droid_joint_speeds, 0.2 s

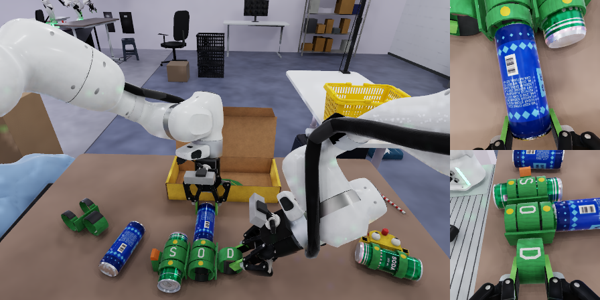R joints 50 -7 -2 -157 108 148 -139, 261 -24 44, 1 78 -63, 100 -1 0, 34. L joints 2 30 -40 -107 6 113 144, 426 62 32, -36 1 -93, 2 100 0, 53. Camera -113 2 595, 84 1 -54, 2 -100 1

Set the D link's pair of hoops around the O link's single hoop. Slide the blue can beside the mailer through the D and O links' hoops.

[0.00, 0.00, 0.00, 0.00, 0.00, 0.00, 0.00, 1.00, 0.01, -0.04, -0.02, -0.07, -0.03, 0.03, -0.01, 0.85]
